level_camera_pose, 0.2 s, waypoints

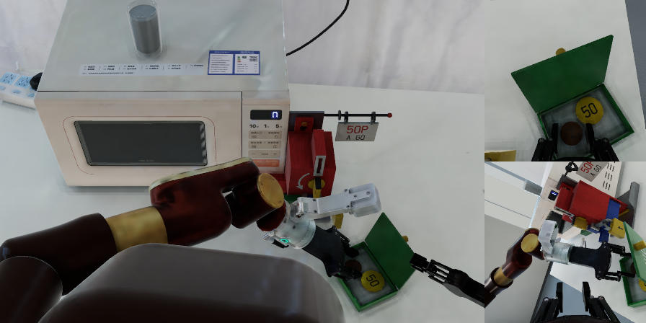R 271 765 423, -79 12 60, 35 89 29, 26. L 202 916 508, 70 71 -1, 0 0 -100, 37. Camera 939, 0 78 63, 100 0 0
R568691356421512560535589529026 L551729377570571499500500400037

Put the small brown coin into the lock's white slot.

R568691356422512561535590527026 L550730377569572499499500400019
